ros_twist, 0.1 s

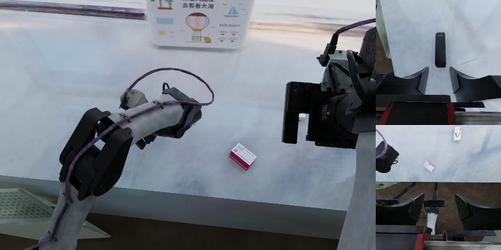R 274 -277 320, 46 0 -89, 1 -100 0, 87. L 382 128 52, 27 83 -49, 93 -35 -8, 58. Camera 35 -72 770, 47 5 -88, 11 -99 0

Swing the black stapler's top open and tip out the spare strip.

right_twist: {linear: {x: 0.000, y: 0.000, z: 0.000}, angular: {x: 0.00, y: 0.00, z: 0.00}}
right_gripper: {position: 0.087}
left_twist: {linear: {x: 0.024, y: 0.071, z: -0.066}, angular: {x: 0.00, y: 0.00, z: 0.00}}
left_gripper: {position: 0.050}
